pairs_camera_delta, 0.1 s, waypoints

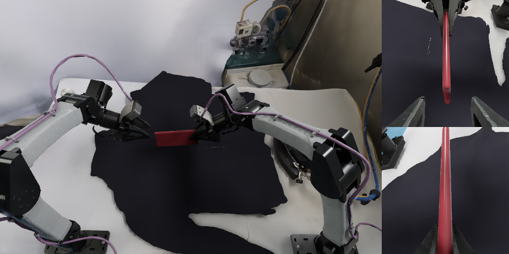R 7 32 727, -85 42 33, -6 -69 72, 9. L -152 12 694, 88 30 37, 6 71 -70, 41. Camera 816, -1 -50 -86

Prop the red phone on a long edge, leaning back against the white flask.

R: position x=+0 y=-1 z=-1 rotation rx=+0.2 ry=+0.3 rz=-0.2 grip=-9 | L: position x=+23 y=+16 z=+20 rotation rx=-0.7 ry=-0.1 rz=+0.5 grip=-5
